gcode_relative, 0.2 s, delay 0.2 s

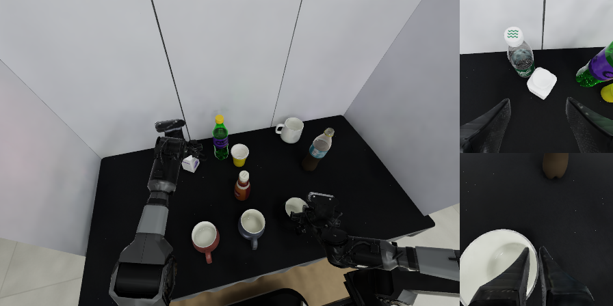R 243 -182 91, 64 -21 -74, -36 -93 -5, 11. L 504 198 201, 57 -1 -82, -2 -100 -1, 67. Camera 85 127 758, 55 -13 -82, -23 -97 0

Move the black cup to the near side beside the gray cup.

T1 G91 G1 X0.1 Y0.3 Z-0.2 A-0.1 B0.0 C0.2 S0.0
T2 G91 G1 X0.0 Y0.0 Z0.0 A0.2 B-0.2 C0.4 S67.8
